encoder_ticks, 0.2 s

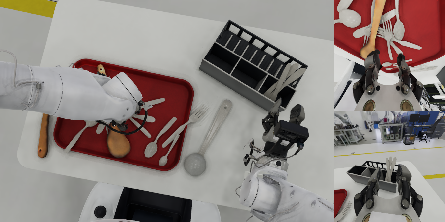R joints -29 -36 -29 -100 29 40 -81, 447 -287 199, 100 -10 2, -10 -99 -4, 44. L joints 0 -66 38 -91 -126 37 31, 342 130 70, -1 0 -100, 79 -61 0, 45. Camera 227 -11 998, 16 4 -99, 22 -98 0
1714,1636,1720,910,2378,2506,1122,44,2046,1293,2482,1009,614,2467,2403,45

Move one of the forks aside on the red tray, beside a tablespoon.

1714,1636,1720,910,2378,2506,1122,45,2053,1303,2474,1005,575,2439,2439,45
